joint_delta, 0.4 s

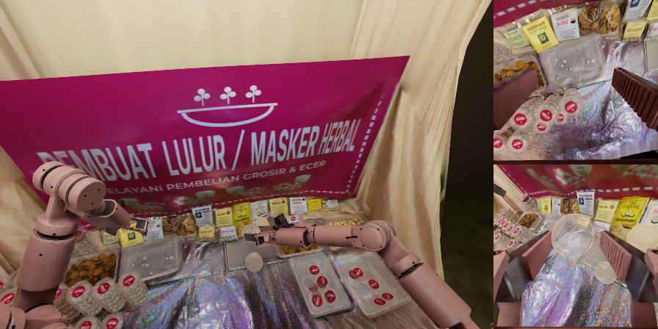R joints -80 86 77 -97 47 53 -13, 476 -21 222, 40 73 -55, 67 -65 -37, 56. L joints -106 -107 107 -125 15 124 -24, 463 344 238, 31 -1 -95, 0 -100 1, 81. Torso joints 216. Base. Camera 57 1 833, 77 0 -63, 1 -100 0

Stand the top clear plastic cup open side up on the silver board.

R439465509485724386375496 B500500500
